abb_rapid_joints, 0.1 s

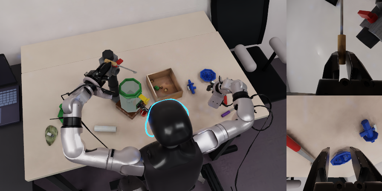R joints -33 -82 20 28 -51 -55 28, 291 -347 58, 44 3 -90, 55 79 29, 32. L joints -89 85 -50 10 48 -41 9, 364 116 339, 68 -73 -3, 59 57 -58, 13. Camera -237 159 1067, 50 -15 -85, -29 -96 0
T_ROB_R: MoveAbsJ [-32.7,-81.8,20.5,28.2,-51.3,-55.1,28.2], vmax, fine, tool0;
T_ROB_R: g_MoveTo 32.4;
T_ROB_L: MoveAbsJ [-88.6,85.0,-50.4,10.4,47.9,-40.6,9.2], vmax, fine, tool0;
T_ROB_L: g_MoveTo 13.1;

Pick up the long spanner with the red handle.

T_ROB_R: MoveAbsJ [-28.1,-86.1,22.3,28.8,-72.1,-51.8,10.9], vmax, fine, tool0;
T_ROB_R: g_MoveTo 31.9;
T_ROB_L: MoveAbsJ [-81.9,83.6,-49.9,13.3,26.2,-30.7,2.3], vmax, fine, tool0;
T_ROB_L: g_MoveTo 0.0;
